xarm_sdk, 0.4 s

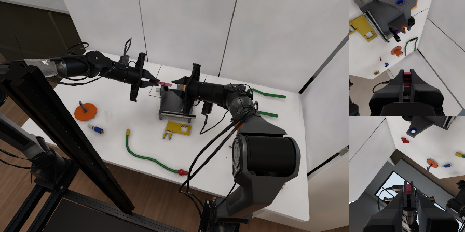R 321 -53 262, 30 87 -39, -80 1 -60, 21. L 332 21 250, 44 -71 -56, 79 1 61, 9. Camera -159 -195 799, 55 16 -82, 29 -96 0
right.set_servo_cartesian([321.1, -52.9, 261.9, -123.0, 43.8, -43.6])
right.set_gripper_position(180)
left.set_servo_cartesian([332.0, 20.7, 249.8, 132.2, 34.1, 58.8])
left.set_gripper_position(78)

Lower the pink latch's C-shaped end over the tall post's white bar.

right.set_servo_cartesian([328.2, -39.1, 255.7, -123.1, 43.1, -42.8])
right.set_gripper_position(191)
left.set_servo_cartesian([332.0, 20.7, 249.9, 132.2, 34.0, 58.7])
left.set_gripper_position(0)
